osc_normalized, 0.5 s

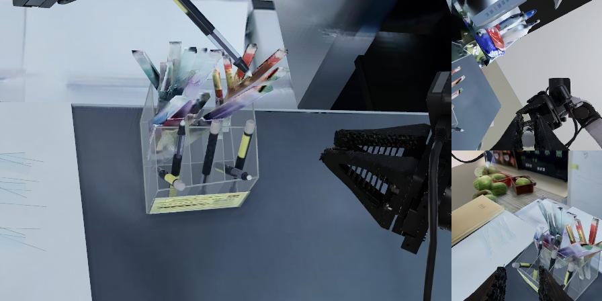R 263 -275 235, 57 78 -26, 76 -62 -19, 26. L 369 -98 335, 11 -98 -14, -45 -18 88, 10. Camera -8 -2 717, 47 -29 -83, -14 -96 26

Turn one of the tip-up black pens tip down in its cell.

[-0.082, -0.049, -0.308, -0.446, 0.002, 0.057, 0.44, -0.052, -0.199, 0.045, 0.382, -0.442, -0.038, 1.00]
